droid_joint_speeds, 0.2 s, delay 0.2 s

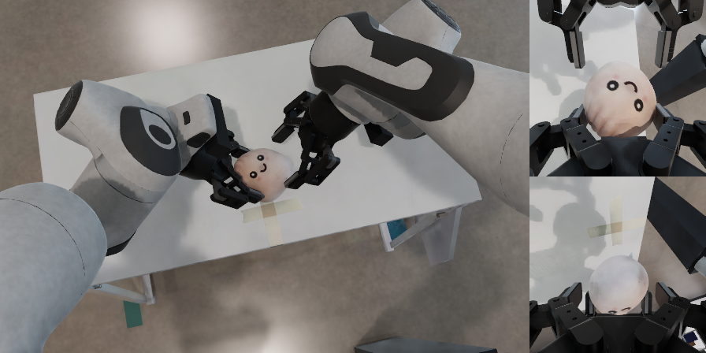R joints 14 11 -2 -133 53 122 25, 439 -18 154, -23 64 -73, -95 0 30, 85. L joints 34 16 -45 -136 -43 131 62, 432 38 132, -22 -64 -73, -96 0 30, 73. Camera 201 65 1002, 25 -5 -97, -22 -98 0

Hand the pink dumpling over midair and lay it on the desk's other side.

[0.02, 0.05, 0.03, -0.01, 0.05, 0.06, -0.04, 0.00, 0.00, 0.00, 0.00, 0.00, 0.00, 0.00, 0.00, 0.62]
